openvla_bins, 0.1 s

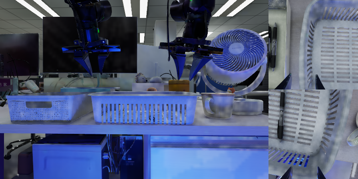R 141 -37 417, -9 94 33, 99 6 10, 29. L -122 -57 482, 3 85 53, 100 -2 -3, 29. Camera 103, 0 -100 -2

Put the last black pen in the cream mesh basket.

140 135 110 129 124 126 88 151 132 124 128 127 129 88
